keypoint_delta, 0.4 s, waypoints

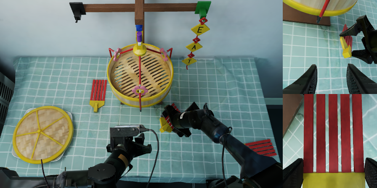R 104 844 258, -35 91 22, 59 40 -70, 70. L -26 697 159, 31 71 63, 94 -34 -8, 34. Camera 949, -1 91 41, 100 1 0

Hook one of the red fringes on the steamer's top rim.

R474476471492501482399454452 L501499501499501498499501498
